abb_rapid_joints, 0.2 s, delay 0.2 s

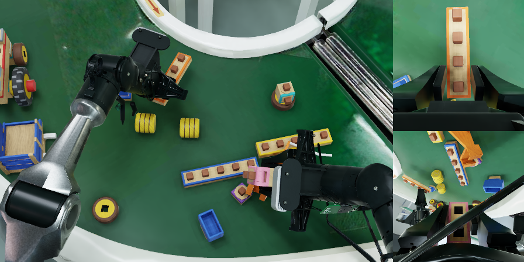R joints 19 99 -77 48 54 -106, 351 -32 161, 22 68 -70, -92 -9 -37, 31. L joints -7 126 -109 -13 52 13, 541 198 81, 46 -23 -86, -27 -96 12, 30. Camera 10 22 1019, 42 9 -90, 20 -98 0
T_ROB_R: MoveAbsJ [18.6,99.1,-77.5,47.8,54.4,-106.1], vmax, fine, tool0;
T_ROB_R: g_MoveTo 31.0;
T_ROB_L: MoveAbsJ [-7.3,125.7,-108.7,-12.9,51.7,12.8], vmax, fine, tool0;
T_ROB_L: g_MoveTo 30.4;

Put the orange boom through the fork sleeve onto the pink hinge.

T_ROB_R: MoveAbsJ [18.8,100.7,-78.7,47.8,55.2,-105.8], vmax, fine, tool0;
T_ROB_R: g_MoveTo 0.0;
T_ROB_L: MoveAbsJ [-8.6,116.2,-101.6,-24.4,56.7,-7.2], vmax, fine, tool0;
T_ROB_L: g_MoveTo 0.0;
